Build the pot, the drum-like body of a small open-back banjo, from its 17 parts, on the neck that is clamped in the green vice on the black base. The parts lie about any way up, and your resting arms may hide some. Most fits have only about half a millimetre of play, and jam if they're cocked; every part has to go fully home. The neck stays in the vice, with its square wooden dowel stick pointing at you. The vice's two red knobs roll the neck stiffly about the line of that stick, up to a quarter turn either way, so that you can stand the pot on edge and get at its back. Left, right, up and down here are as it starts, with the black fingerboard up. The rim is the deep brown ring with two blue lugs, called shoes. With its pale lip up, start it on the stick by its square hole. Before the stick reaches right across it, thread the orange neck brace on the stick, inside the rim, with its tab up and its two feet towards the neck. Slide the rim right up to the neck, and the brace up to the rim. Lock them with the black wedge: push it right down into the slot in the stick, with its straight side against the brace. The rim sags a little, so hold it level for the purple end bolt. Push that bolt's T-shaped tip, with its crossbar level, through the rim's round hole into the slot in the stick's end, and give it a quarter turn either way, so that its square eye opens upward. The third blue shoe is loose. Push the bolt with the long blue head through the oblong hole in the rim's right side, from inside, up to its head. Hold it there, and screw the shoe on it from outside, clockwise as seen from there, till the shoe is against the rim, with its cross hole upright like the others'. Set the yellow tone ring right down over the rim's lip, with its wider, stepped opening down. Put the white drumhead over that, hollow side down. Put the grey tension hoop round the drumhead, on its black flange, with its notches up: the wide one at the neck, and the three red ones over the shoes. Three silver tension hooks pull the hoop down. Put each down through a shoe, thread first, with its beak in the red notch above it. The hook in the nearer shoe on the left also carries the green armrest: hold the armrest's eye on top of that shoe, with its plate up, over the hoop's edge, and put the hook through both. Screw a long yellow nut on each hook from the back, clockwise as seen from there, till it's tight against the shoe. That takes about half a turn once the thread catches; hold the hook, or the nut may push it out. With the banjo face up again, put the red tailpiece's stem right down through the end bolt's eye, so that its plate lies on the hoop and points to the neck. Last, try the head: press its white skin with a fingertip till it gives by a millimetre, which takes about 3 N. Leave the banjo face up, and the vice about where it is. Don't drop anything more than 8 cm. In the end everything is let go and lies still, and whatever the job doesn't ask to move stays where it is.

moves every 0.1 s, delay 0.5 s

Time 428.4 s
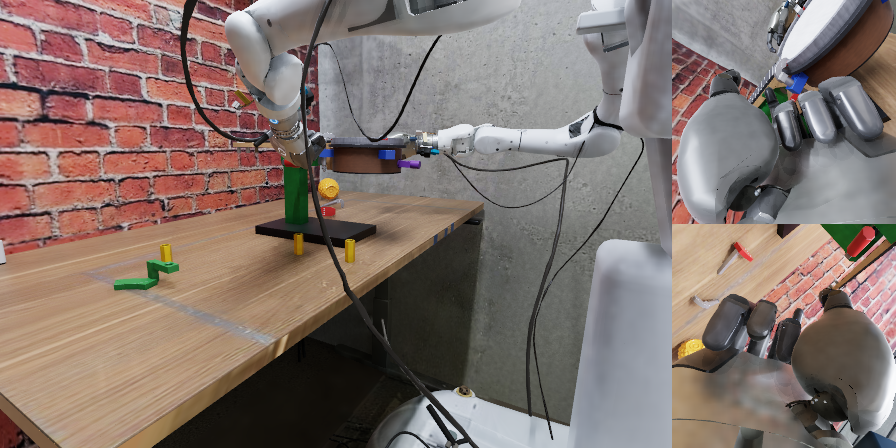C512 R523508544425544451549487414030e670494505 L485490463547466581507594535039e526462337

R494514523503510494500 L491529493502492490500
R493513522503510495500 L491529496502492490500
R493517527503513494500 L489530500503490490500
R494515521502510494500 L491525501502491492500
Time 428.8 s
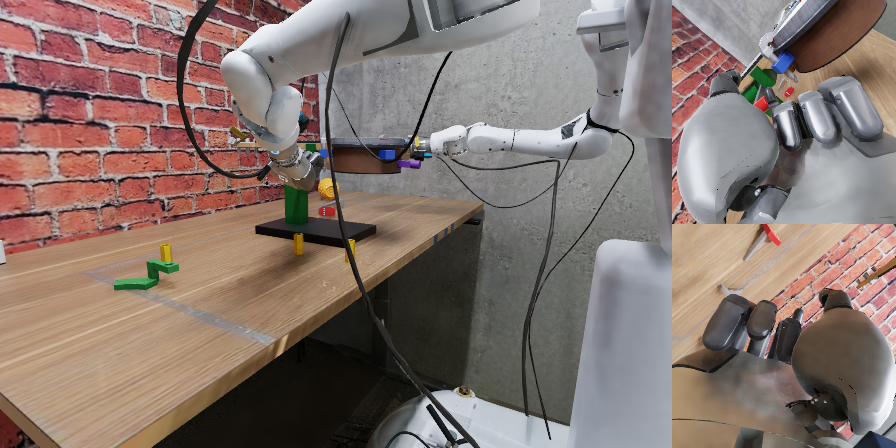C512 R521514555422552465534487407030e665495506 L481501458534458584518591538039e529466336

R493514520503509494500 L497513507501495495500
R493516527504512493500 L498500515501497497500
R493514519502509494500 L498495514501498498500
R490514517502508494500 L498495508
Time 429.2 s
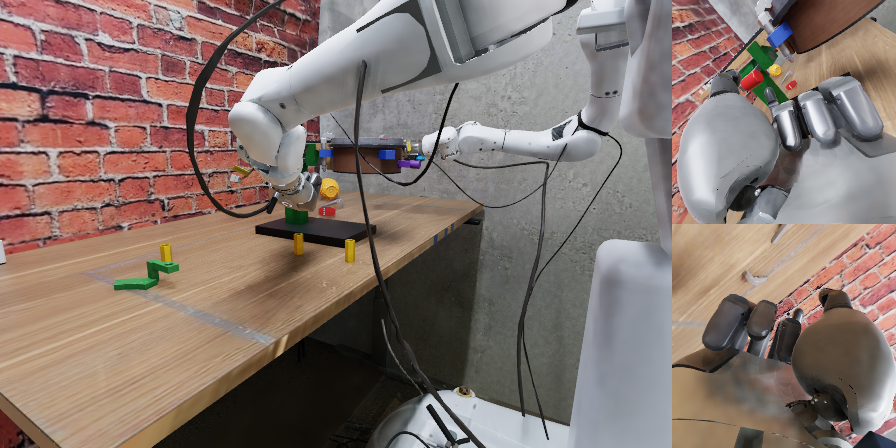C512 R519520566422560480517490402030e659497507 L476511457518451586526586544039e531471337

R491516520504509493500 L498497502
R490518518503509493500 L498498501
R492511509502505496500 L498499501
R491509505 L498498501
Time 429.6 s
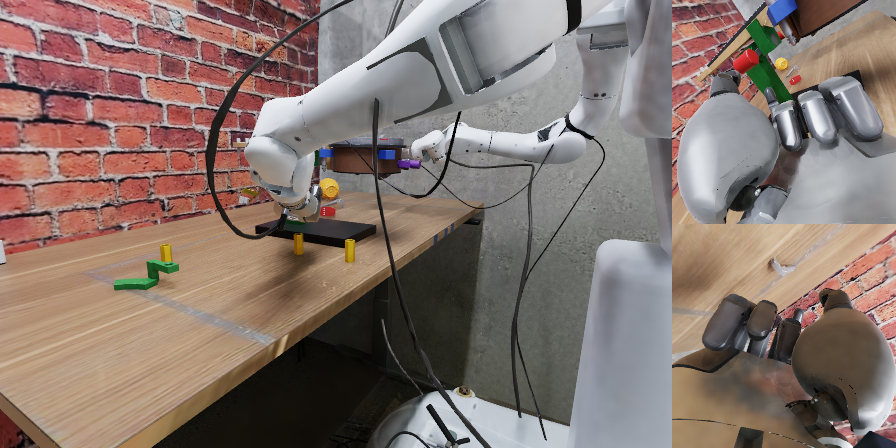C512 R518527575427568494501493400030e649498507 L475516460508449586529584547039e533476339

R492511504501501499500 L499498500
R492512503500502498500 L499499500
R493509502 L498499500
R493507502 L498499500
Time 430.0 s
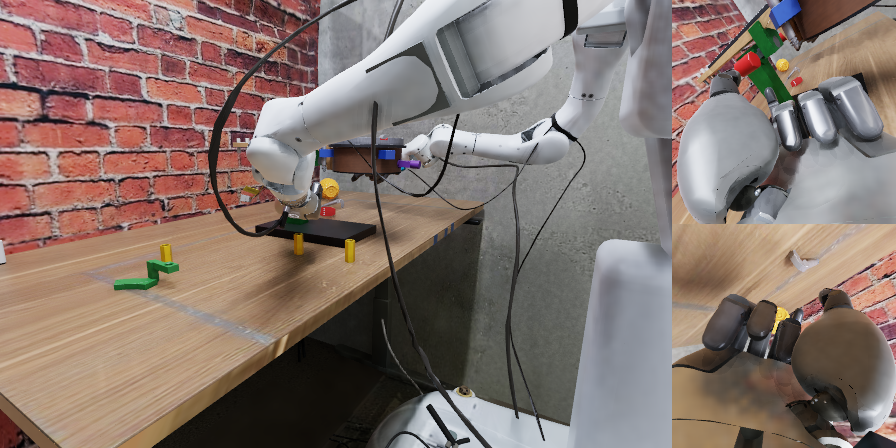C512 R514533583433574506489498401030e639499507 L475516461507449586529583547039e533476340

R495507502
R495507501501501499500
R495506501
R495506500
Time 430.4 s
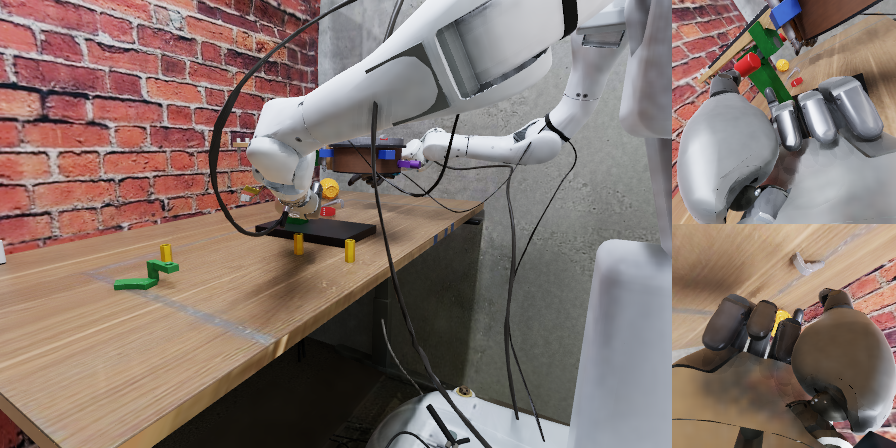C512 R512537584434575507487498401030e635498507 L475516461507449586529583547039e533476340

R497504501
R499502500
hold
hold
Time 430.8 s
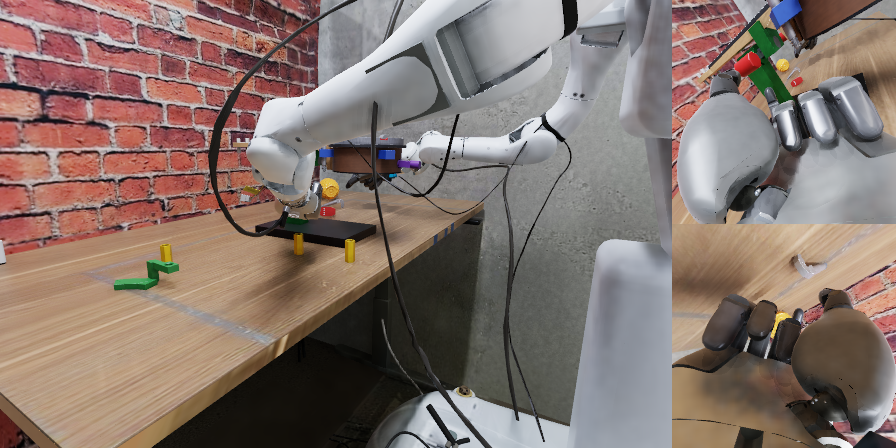C512 R510539585435575508486499401030e632498507 L475516461507449586529583547039e533476340

hold
hold
L500495508
L500490517
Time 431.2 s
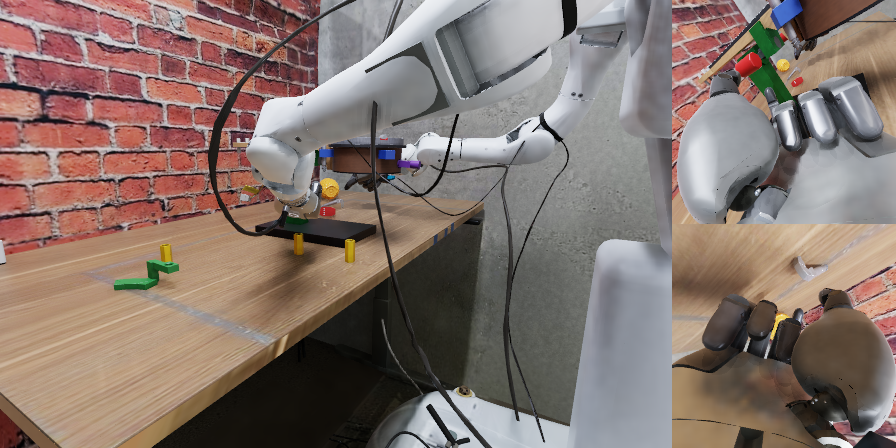C512 R510540586435575509486499401030e630498507 L475515461507449586529583547039e533476340

L501486521
L502487519
L501490514
L501492512
L501495507
L501498503
L501500501
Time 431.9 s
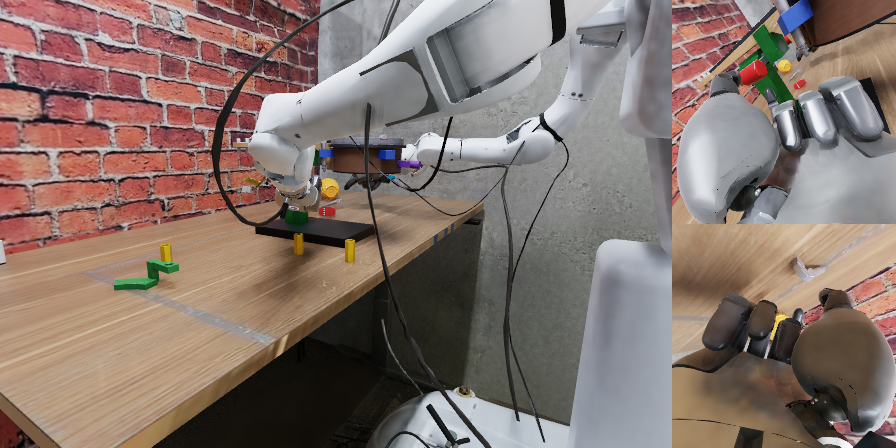C512 R510540585435575509486499401030e630498507 L475512467507449586529583547039e532477342

hold
hold
L501500501501500500460
L501500501501500500460
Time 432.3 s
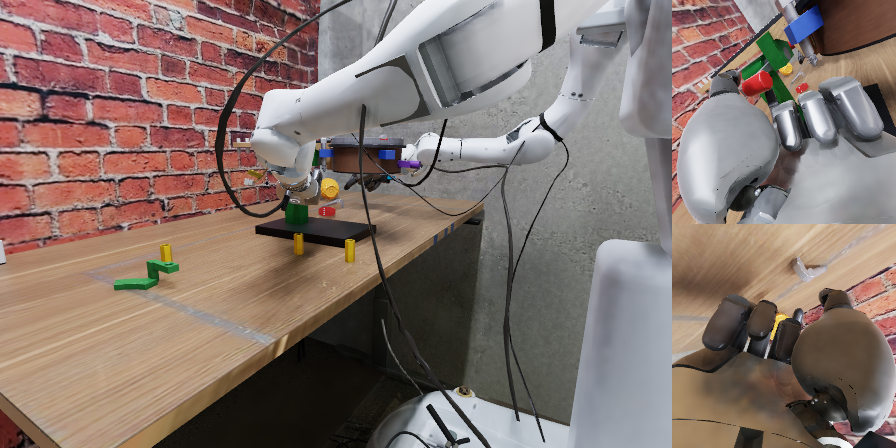C512 R509540585435575509486499401030e630498507 L475510470507449586529583547039e531477344

L501499500500500500483
L501499500500500500483
L501499500500500500483
hold
hold
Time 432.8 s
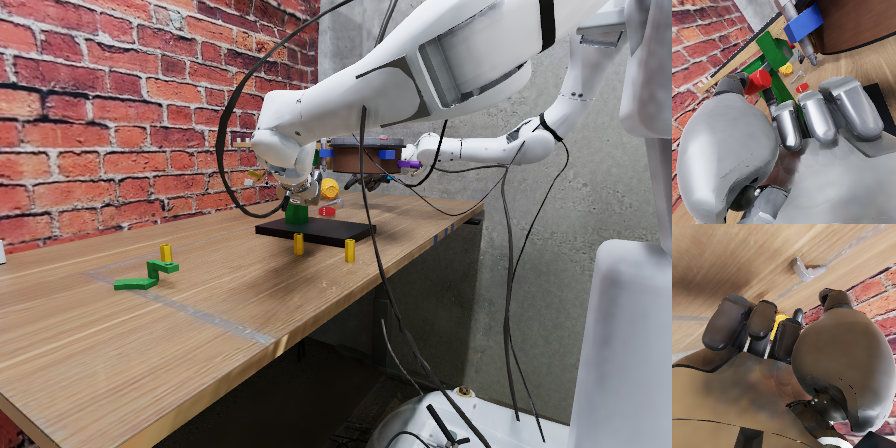C512 R509540585435575509486499401030e630498507 L475510471507449586528583547020e531477344

hold
hold
L501495501
L501491501499501501490
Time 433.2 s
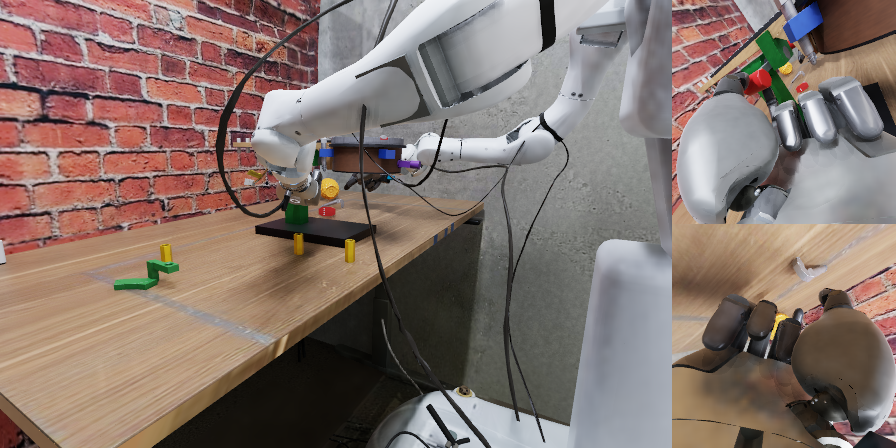C512 R509540585435575509486499401030e630498507 L475510471507449586528584547020e531477344

L501487502499501502490
L501484502499502502490
L502481503500502502490
L502480503500502503490
L503479504500502503490
L503479505
L504479506501502502490
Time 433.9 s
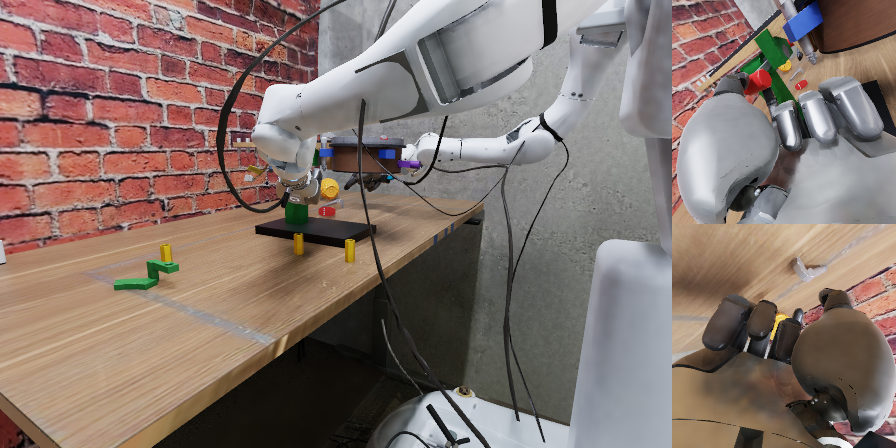C512 R509540585435575509486499401030e630498507 L475510471508452587527585544020e531476343

L504479506500502502490
L505478507500502502490
L505477508501502502490
L506478509501503502490
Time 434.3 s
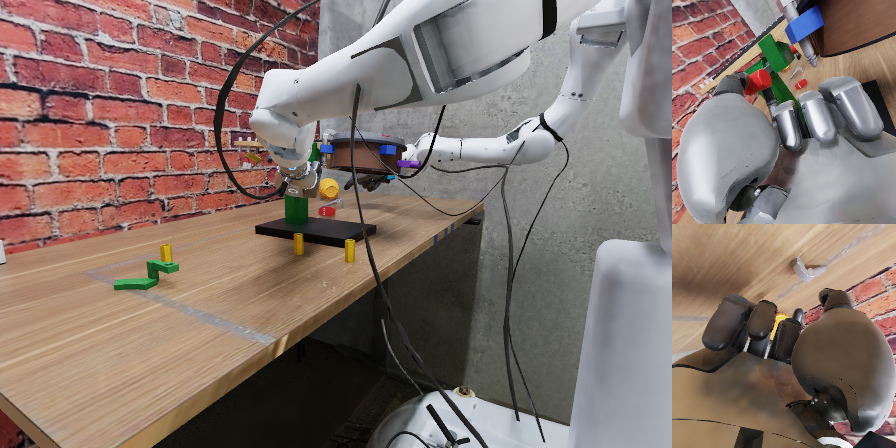C512 R509540585435575509486499401030e630498507 L475506471510455589525588541020e530474342

L506479510501503503490
L507479511501502503490
L507480511500502502490
L508481512
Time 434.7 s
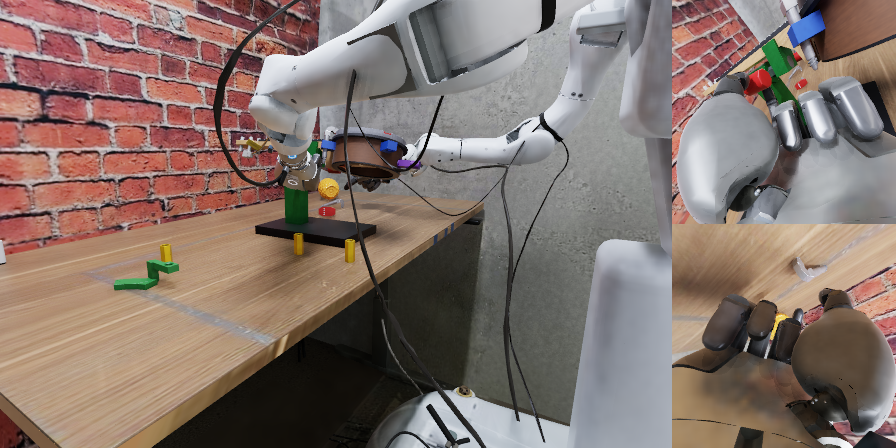C512 R509540585435575509486499401030e630498507 L475503472511458590524589538020e529473342

L507483511500502502490
L507485511500502502490
L508486511500502502490
L508487512500502502490
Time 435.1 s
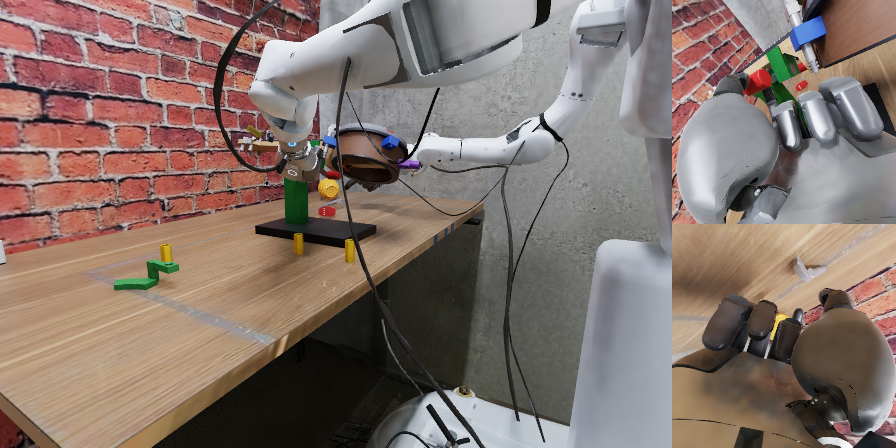C512 R509540585435575509486499401030e630498507 L476499473514461591521591536020e528471342

L508488512499502502490
L508489512499502502490
L508490512499502502490
L508491512
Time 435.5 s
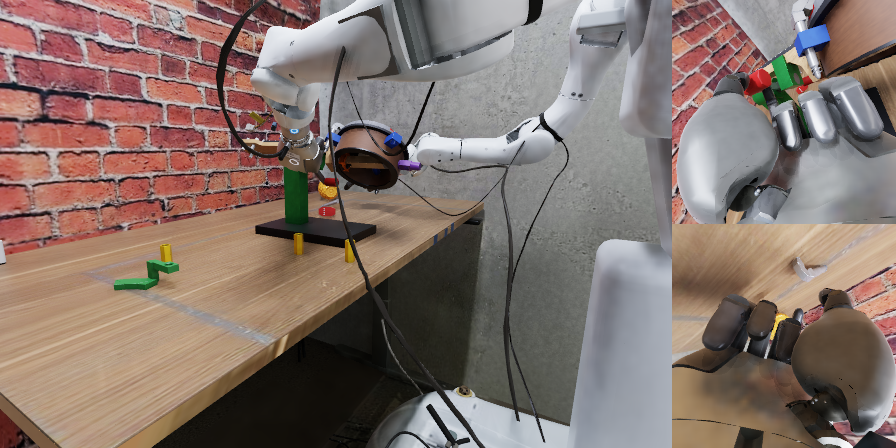C512 R509540585435575509486499401030e630498507 L478494476516463592520592533020e527470343

L508492511499502501490
L507493511498502501490
L507494511498502502490
L508494512
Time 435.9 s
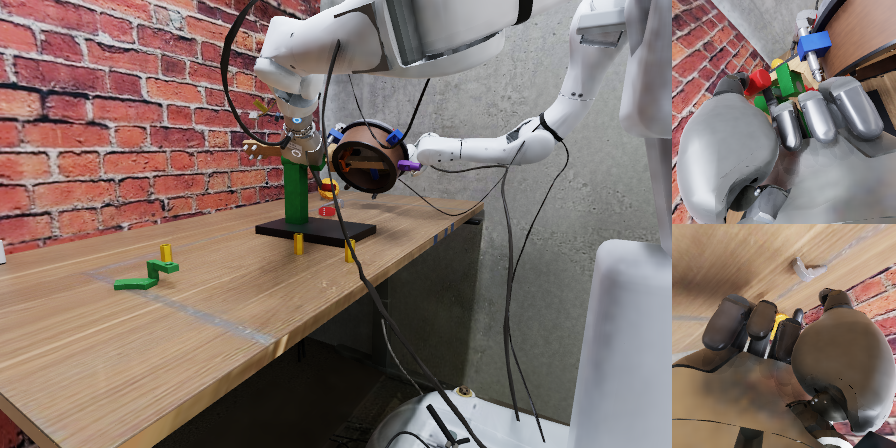C512 R509540585435575509486499401030e630498507 L479491479519466592518594531020e525469344

L508495511499502502490
L508496511498502502490
L507496511498501502490
L506497508
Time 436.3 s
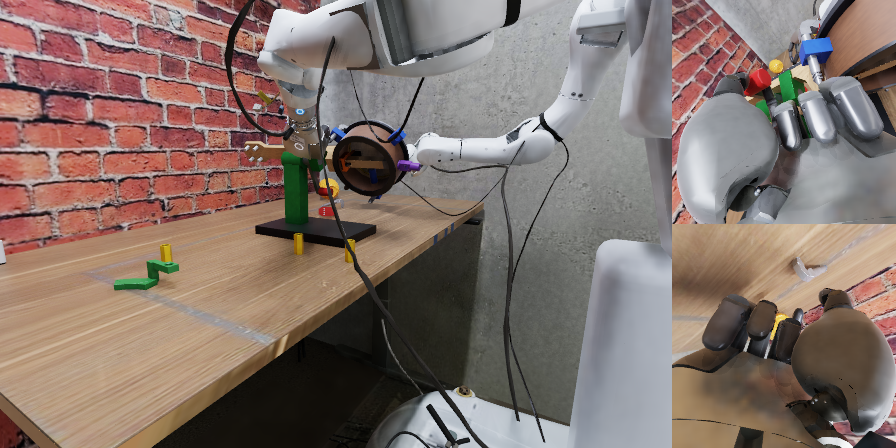C512 R509540585435575509486499401030e630498507 L481489482521469593517595528020e524469346

L506498508499501500490
L506499508499502501490
L506498508
L505499507499501501490
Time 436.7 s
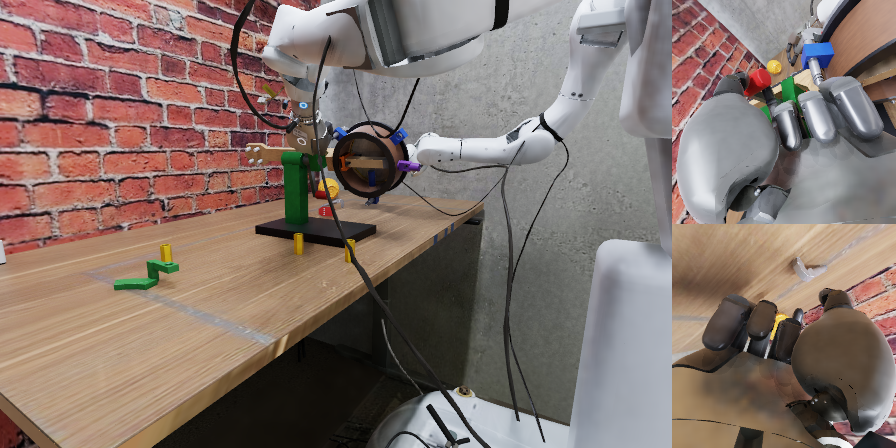C512 R509540585435575509486499401030e630498507 L484487486523473593514596525020e522469349

L505499508
L506499509499501501490
L504500506
L503500503
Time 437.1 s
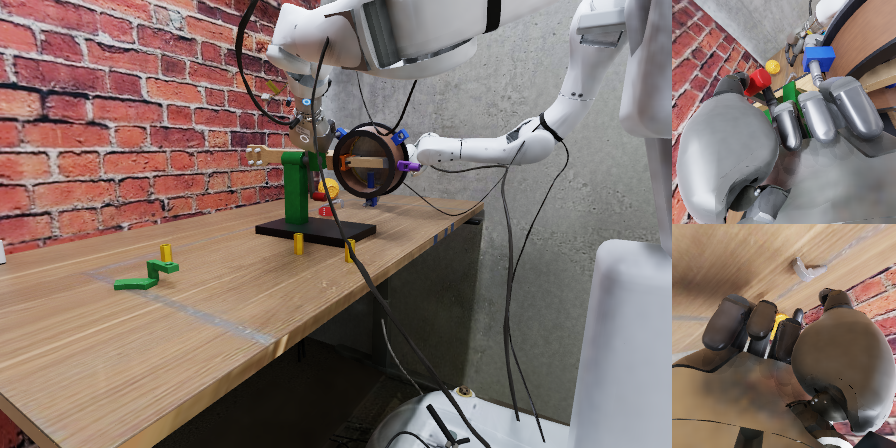C512 R509540585435575509486499401030e630498507 L485486488524474593514596524020e522469351

L502500502
L502500502
L502500502
L502500502
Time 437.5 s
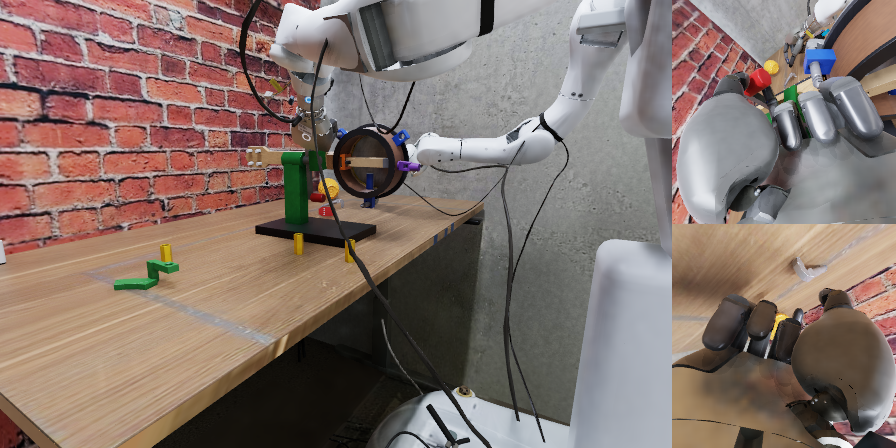C512 R509540585435575509486499401030e630498507 L486486490525476594512597522020e521469352

L502500502
L502500502
L501500501500500500514
L501499500501500500511
L501499500501500500520
L500500499500500500511
L498501498500500500506
L497502497
L496503491
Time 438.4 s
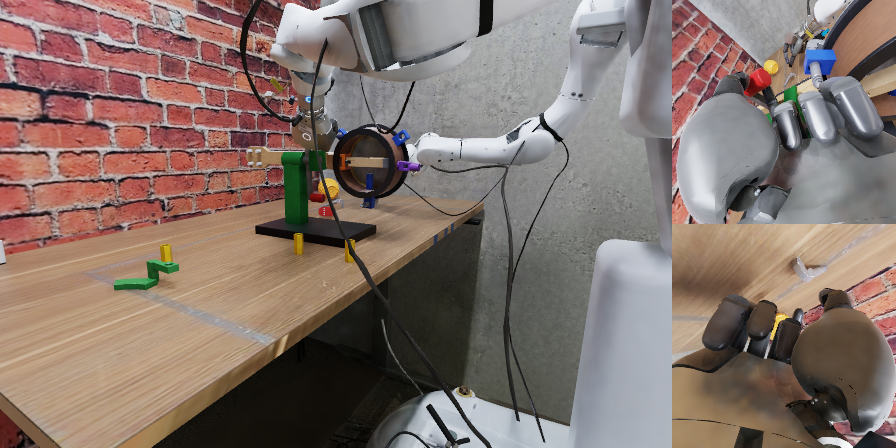C512 R509540585435575509486499401030e630498507 L487486491525475594512597522025e521469352

L495505487
L496505490
L497504492
L497504492
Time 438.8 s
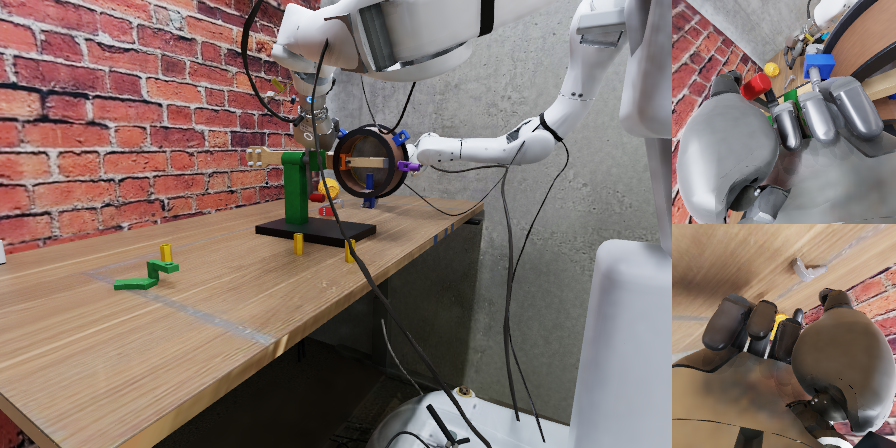C512 R509540585435575509486499401030e630498507 L487485491526474593513596523035e521469352

L496504491
L497504492
L497504492
L497504492
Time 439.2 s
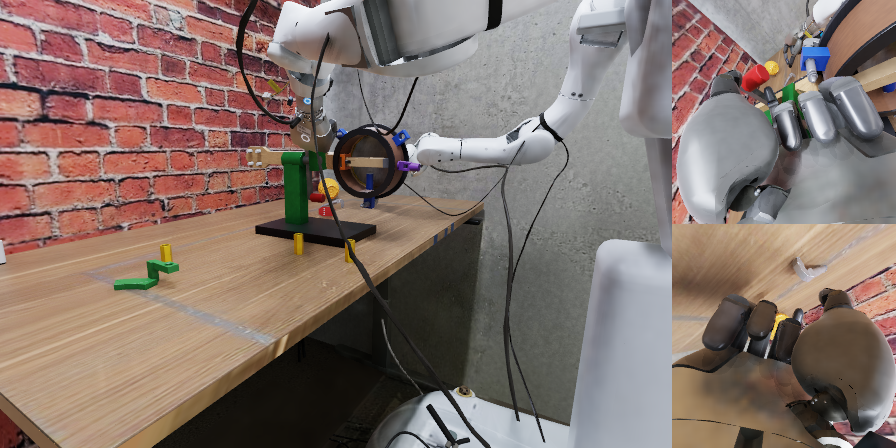C512 R509540585435575509486499401030e630498507 L486486487525474593513596523035e522468350

L497503493
L498502496
L499502498
L499502499
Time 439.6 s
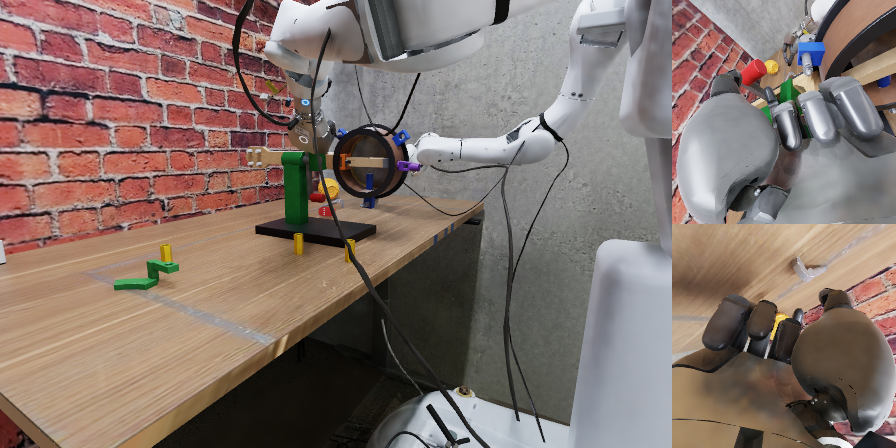C512 R509540585435575509486499401030e630498507 L485487484525474593513596523035e523467348

L499501499
L499501499
L498501499
L498501499
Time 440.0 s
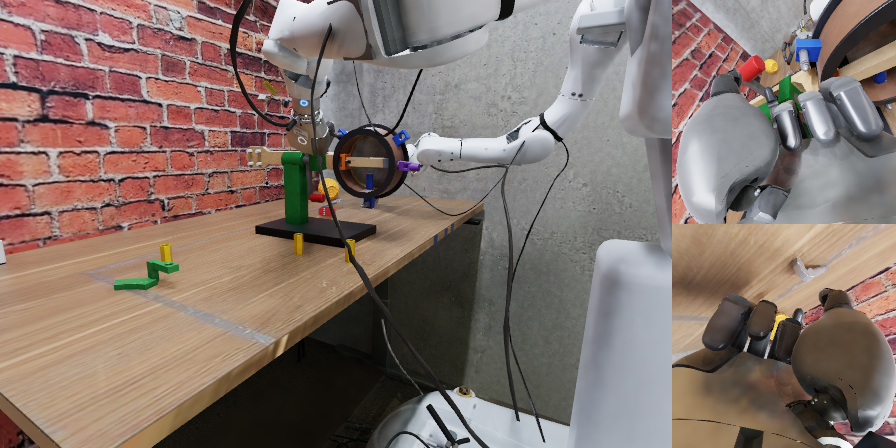C512 R509540585435575509486499401030e629498507 L485488483525474593513596523035e523467346

L499501499
L499501499
L498501499
L498501499
L498501499
L498501499
L498501499
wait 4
R493510502
R487517503
R488517501
R490513502500501499500
R491511503
R491510501
R493508501
R496504501
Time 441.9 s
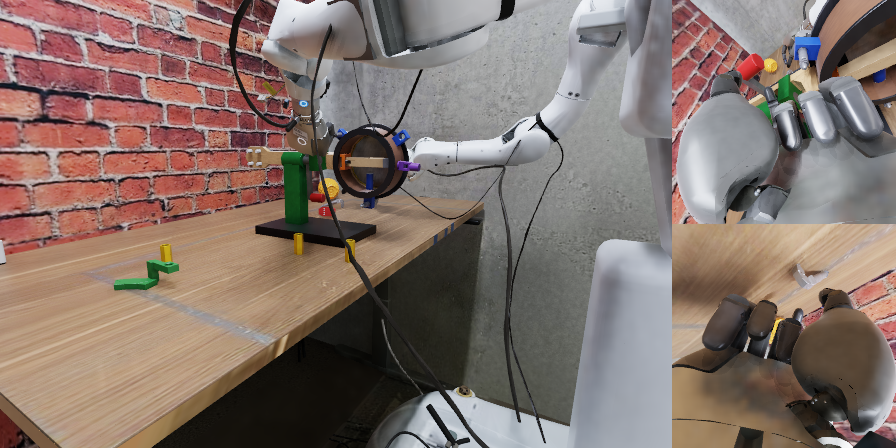C512 R507544586435575509486499401030e626497506 L484488482525474593513596523035e523467346

R497503501
R496504501
R495506501
R495506501
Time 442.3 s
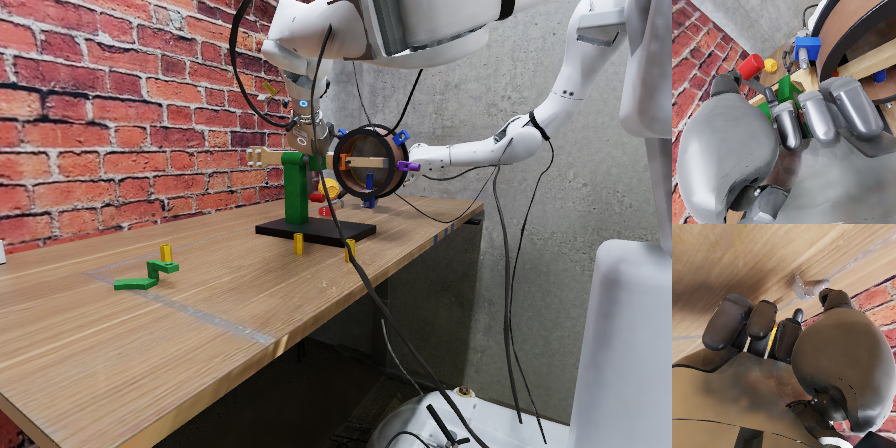C512 R503549587436576509485499401030e621496506 L484488482525474593513597523035e523467346

R496504501
R498502500
hold
hold
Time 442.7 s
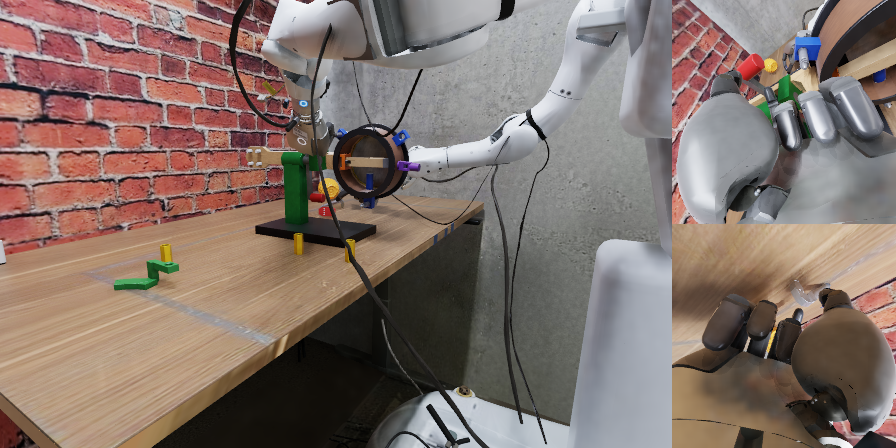C512 R502551587436576509485499401030e619495506 L484488482525474593513597523035e523467346

hold
R499500500500500500468
R499500500500500500468
R500500500500500500493
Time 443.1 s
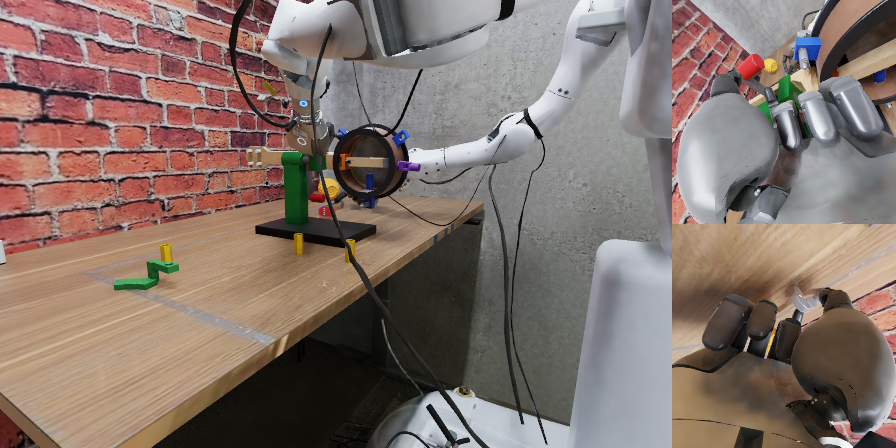C512 R501552587436576509485499401030e616495505 L484488482525474593513597523035e523467346

R500500500500500500493
R500500500500500500493
hold
hold
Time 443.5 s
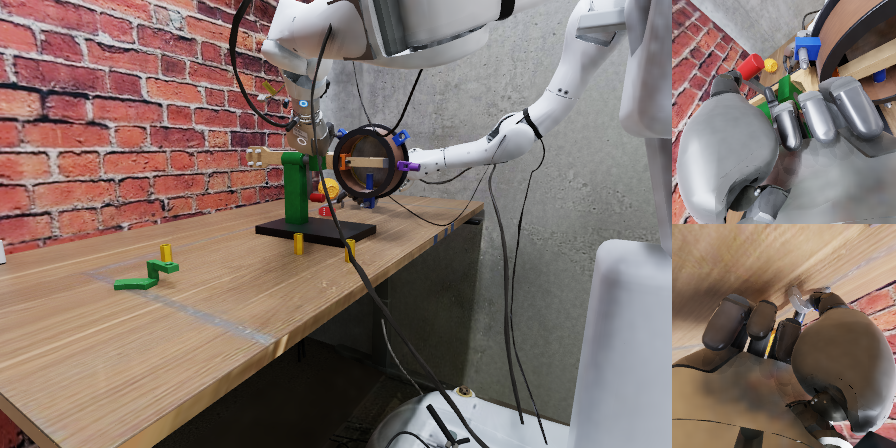C512 R501552587436576509485499401010e616495506 L484488482525474593513597523035e523467346

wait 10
R500486500 L494505487500500504500
R500473500 L488510474500500507500
R499466501 L487514470499500507500
R503465495505498503493 L488514475499501510500
R507466489509496505493 L487513479500502515500
R507480489507496504493 L490509486500502511500
R510487486509495504493 L491509488499502511540
R513484481513493506493 L488509486499503515540
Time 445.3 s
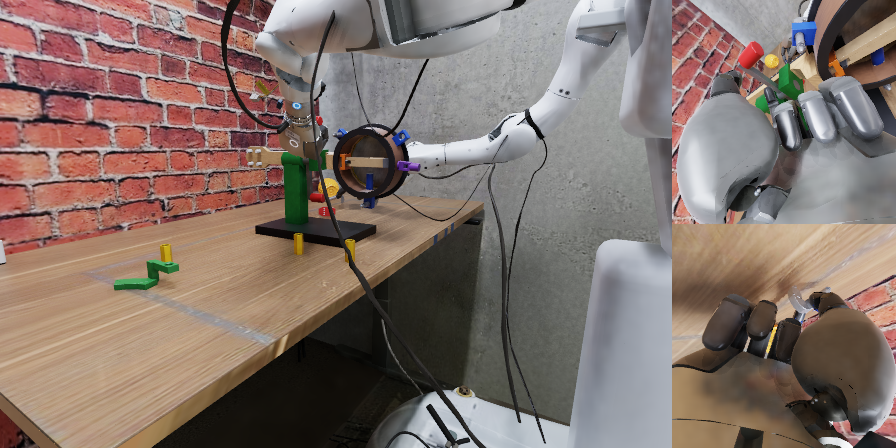C512 R500546587436576509485499401010e619495506 L481490476527476593506597523035e524465342

R517486474514491507493 L486511483498504518522
R519491470513490507493 L488511485497504517505
R520492470512490507493 L489510486497505517500
R520492470512490507493 L490511487496505516500
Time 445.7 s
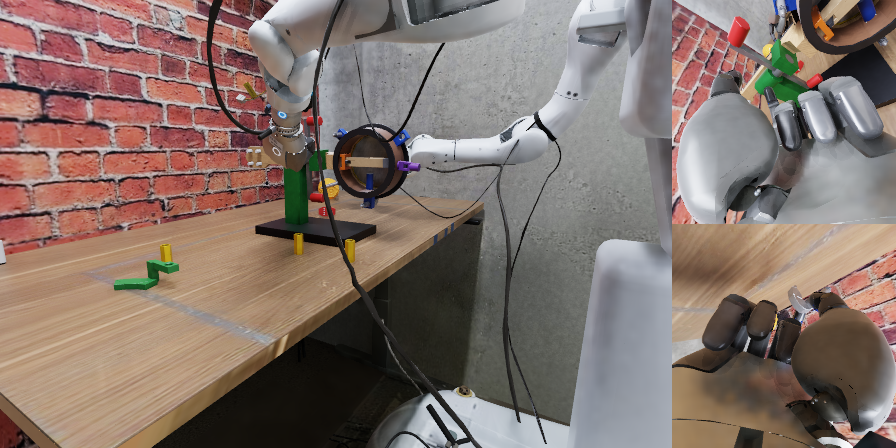C512 R502534583431571514489509401010e627498506 L476494469533482593490597522045e527463337

R514496480507494504493 L495509491497503509500
R514496480506493503493 L495508492497503509500
R516489475509491505493 L493509490497505512500
R515493480508493504493 L494507491497504510500
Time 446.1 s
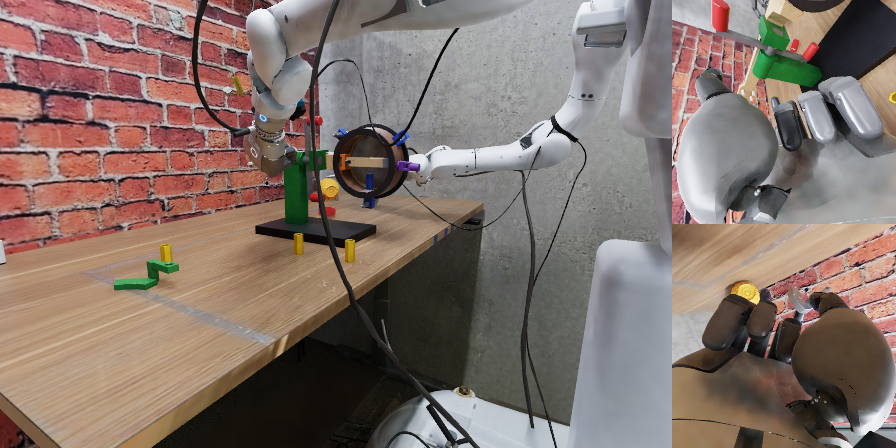C512 R507527574422560517499527404010e640500505 L470497463541495591466592521076e528461334

R516496479506492503493 L494507492497503509500
R518491474508490504493 L494507491496504512500e503504498
R517492479507492503493e518497498 L495506492496504510500e504505499
R517493479506492503493e516497497 L495505492497504509500
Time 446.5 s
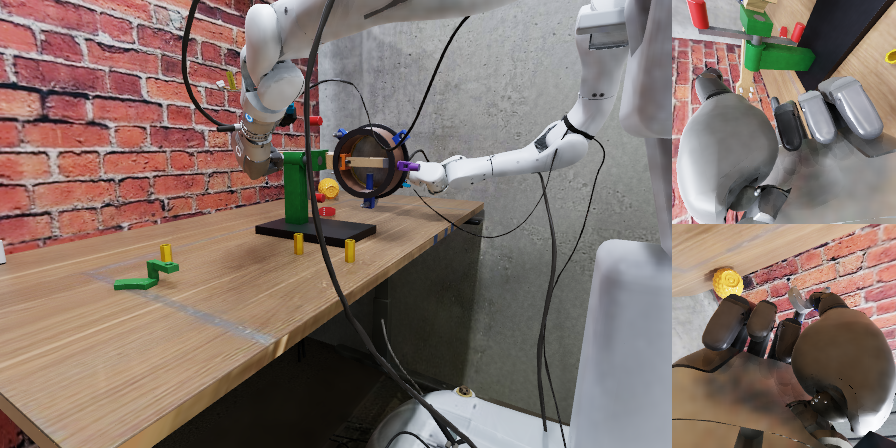C512 R514522563414550515508542409010e651500505 L466500458547509588450584519076e529459332

R518489476506490505493 L494505492496505511500
R517491479506491504493 L494506492496504510500
R518492479506491503493 L494506492495504510500
R519490476507490503493 L494505492495505511500
